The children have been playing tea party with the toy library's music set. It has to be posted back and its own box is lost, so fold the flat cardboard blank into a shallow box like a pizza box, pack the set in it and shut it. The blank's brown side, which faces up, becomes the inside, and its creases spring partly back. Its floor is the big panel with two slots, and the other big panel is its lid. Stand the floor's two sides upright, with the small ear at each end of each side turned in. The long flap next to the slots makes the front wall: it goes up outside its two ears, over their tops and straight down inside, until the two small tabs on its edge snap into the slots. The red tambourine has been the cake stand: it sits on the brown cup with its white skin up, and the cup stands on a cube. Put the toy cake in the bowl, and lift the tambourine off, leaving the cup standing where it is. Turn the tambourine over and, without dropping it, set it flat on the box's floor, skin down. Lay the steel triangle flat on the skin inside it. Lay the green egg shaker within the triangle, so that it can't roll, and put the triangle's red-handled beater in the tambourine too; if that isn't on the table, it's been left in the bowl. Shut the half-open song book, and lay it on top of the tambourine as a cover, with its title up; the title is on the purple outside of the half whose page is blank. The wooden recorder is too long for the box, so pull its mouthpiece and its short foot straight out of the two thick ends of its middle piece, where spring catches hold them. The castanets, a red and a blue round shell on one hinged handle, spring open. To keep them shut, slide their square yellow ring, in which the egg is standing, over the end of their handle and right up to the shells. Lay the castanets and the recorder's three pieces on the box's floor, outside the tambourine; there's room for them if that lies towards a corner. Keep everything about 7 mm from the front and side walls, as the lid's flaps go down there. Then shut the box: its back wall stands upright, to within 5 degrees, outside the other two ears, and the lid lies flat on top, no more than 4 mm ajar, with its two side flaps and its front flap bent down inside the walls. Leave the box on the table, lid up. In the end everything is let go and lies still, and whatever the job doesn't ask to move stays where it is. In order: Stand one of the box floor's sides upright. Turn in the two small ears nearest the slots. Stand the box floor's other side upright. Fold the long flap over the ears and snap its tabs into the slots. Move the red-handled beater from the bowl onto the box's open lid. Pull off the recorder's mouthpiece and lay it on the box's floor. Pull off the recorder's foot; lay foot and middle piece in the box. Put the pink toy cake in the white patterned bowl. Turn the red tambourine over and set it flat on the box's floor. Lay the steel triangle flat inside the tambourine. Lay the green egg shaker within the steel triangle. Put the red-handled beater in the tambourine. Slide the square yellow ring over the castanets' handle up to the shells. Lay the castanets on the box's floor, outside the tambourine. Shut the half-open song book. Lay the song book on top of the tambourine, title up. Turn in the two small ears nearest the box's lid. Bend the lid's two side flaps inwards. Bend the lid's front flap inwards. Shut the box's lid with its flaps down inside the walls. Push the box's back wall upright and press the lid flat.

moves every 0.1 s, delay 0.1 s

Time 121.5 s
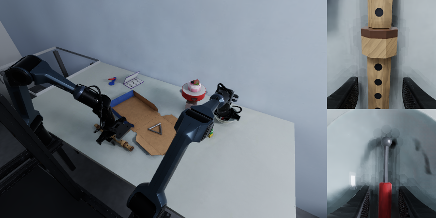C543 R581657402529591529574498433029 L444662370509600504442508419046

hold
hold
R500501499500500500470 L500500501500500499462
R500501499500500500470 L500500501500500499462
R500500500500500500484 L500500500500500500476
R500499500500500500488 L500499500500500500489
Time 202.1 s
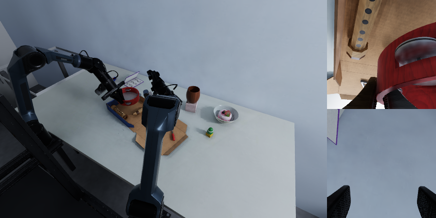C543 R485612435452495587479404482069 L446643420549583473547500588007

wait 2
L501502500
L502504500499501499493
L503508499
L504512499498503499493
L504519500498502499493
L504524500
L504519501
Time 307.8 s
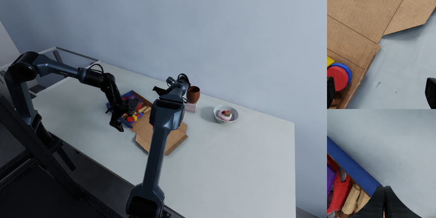C543 R496648427457579543581555480000 L456647385518598500472506404095

L497502498
L498501499
hold
hold
hold
R500501500 L501501501500500500460
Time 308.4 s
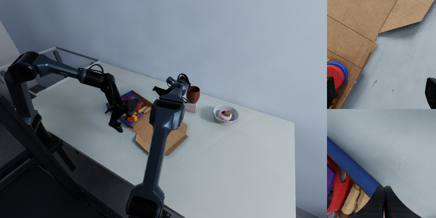C543 R496648427457579543581555480000 L455647384517599499472504404095

R500503500 L502502501500500500460
R500505500 L502505501500500500460
R500509500 L502507501500499499460
R500512499 L501509500500499499460
R500515498 L502510501500499499468
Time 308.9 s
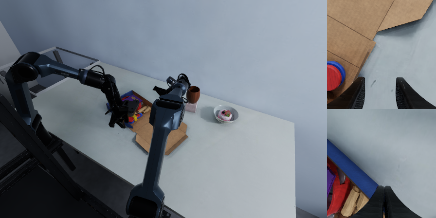C543 R497648427458579544581555480000 L454649384515599499472503404024

R499517497 L504510501501500498484
R498517498 L505510501
R498516498 L505510501
R498516498 L505510501
R498515498 L504510501
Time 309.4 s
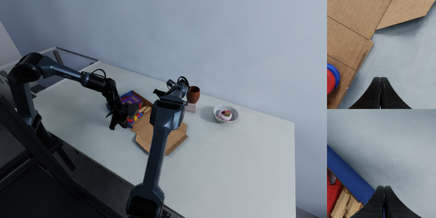C543 R497652427458579544582554480000 L454653384515599499472503404000

R498514498 L504509501
R498511497 L506507501
R497508495 L508504502
R495507490 L512501504
R493505486 L516499507500499498500
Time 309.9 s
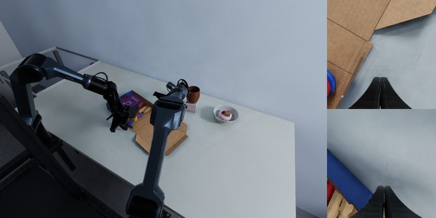C543 R497657425458580543582554480000 L454657384514599499472503404000

R491501483 L521496510
R489499483 L521495512
R487499485 L518496515
R484499488 L515496517
R480499491 L512496519
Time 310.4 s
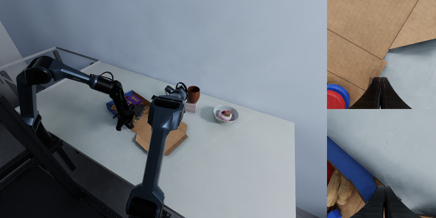C543 R494657419458580543581554479000 L460658388515599499472503404000

R478499494 L510496520
R479499497 L508495516
R480500499 L506494512
R488498498 L505486503
R494496497 L505479497501500498500
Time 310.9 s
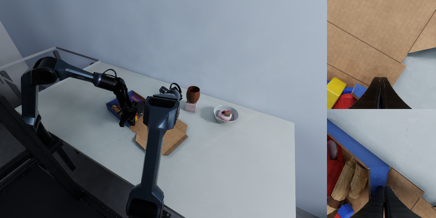C543 R487657418458580544582554481000 L462657392515599498472503404000

R502487495 L508471491501503498500
R506479494 L511464487501506497500
R509475493500497500500 L518472477501512496500
R512474492501494498500 L523482469501517495500
R509481493501495498500 L519490474501515496500
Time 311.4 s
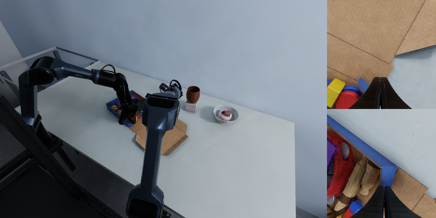C543 R489649418458579545583554483000 L465649385516599497462503407000

R511490492502491495500 L519497471501516496500
R514498490503487492500 L520501468500517496500
R514500490503487492500 L519501471500516496500
R517502489504485491500 L520500467500517496500
R519502489505483489500 L521500464500518495500
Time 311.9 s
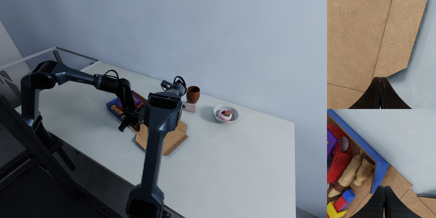C543 R494647416460581543589546496000 L471650373517598492443504418000

R515501491504486491500 L518499470500515495500
R518502489504484490500 L514498475500512496500
R520502488504482489500 L513498480500509496500
R523503485505479488500 L511496487500506496500
R525504484505478487500 L509496492500503497500
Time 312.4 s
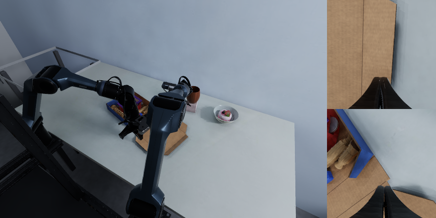C543 R502648412463584540593531520000 L474652364517598489430504429000

R525504483505477487500 L508495496500501497500
R525504482504476487500 L507495498500500497500
R524504482504476488500 L506495498
R522503483503478489500 L506495498
R516503486502483492500 L506495498
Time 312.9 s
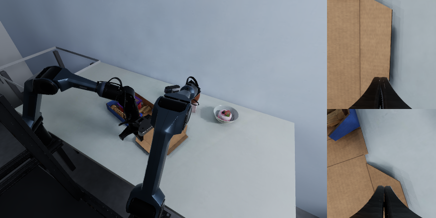C543 R512650407467587536586512549000 L475652363518598489429505429000

R513503488501486494500 L505496499
R511503489500488496500 L503498500
R510503489500489496500 L502499500
R509504489500491497500
R507505489499492497500
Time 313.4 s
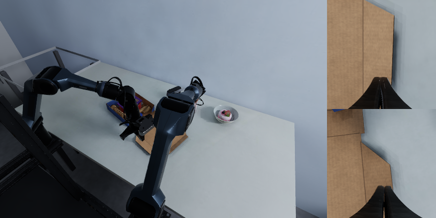C543 R517650404469589534578504562000 L476651363520597489429506430000

R506504490499492498500
R506504489499492498500
R505504490499493499500
R504503492499495499500
R501503493498497500500
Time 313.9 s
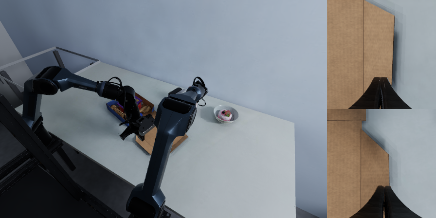C543 R520650403470590532573499568000 L476651363520597489429506430000

R500503494498498501500
R499502495
R499502495
R499502495
R499502496
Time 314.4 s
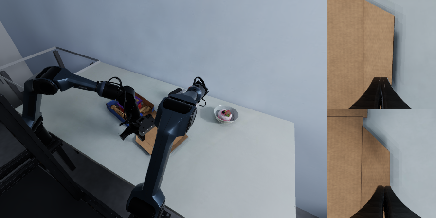C543 R520650402470590531572500569000 L476651363520597489429506430000

R500502497
R499502498
hold
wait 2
R499506500500500501540 L500505500500500500540
R498511500500500501540 L501511501500500500540
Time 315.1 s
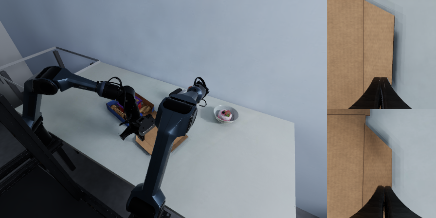C543 R520651401469590530571501570010 L476651363520597489429506429010

R497520500500500501535 L501522501500500500535
R497527502500501500516 L499533502500500501515
R497526503 L497533503
R497522503 L497527503
R497512504 L498516504
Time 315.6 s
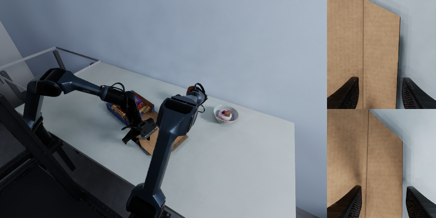C543 R519660399468591528571504570045 L478659363522597489429507430045

R497505504 L498509506
R495500502 L500504509
R493498500 L502502510
R492494499 L504497512
R490490498 L503493512
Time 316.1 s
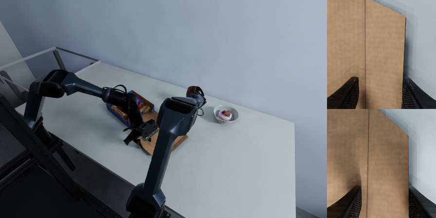C543 R518662399469591529572503569045 L479660363522597488429507430045

R489487496 L504490514
R487485494 L507489517
R486487493 L508492518
R485489493 L509496520
R484494493 L507504517
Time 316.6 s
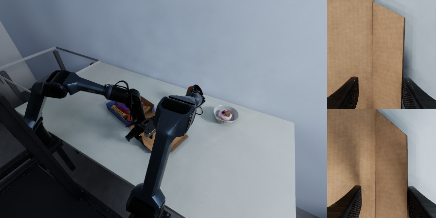C543 R517658397470590531572500569046 L481656365520597487428505431045

R485499493 L505510515
R487501495 L502511513
R489504497 L501510511
R491505499 L501508510
R493507500 L501507510
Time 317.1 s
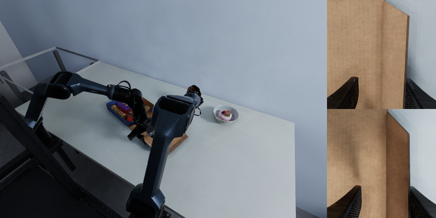C543 R514658395470590530572501569046 L483657367520597487428505430045

R494506501 L500507509
R495507502 L499506509
R495507502 L499506509
R495506502 L498506508
R496503502 L498506508
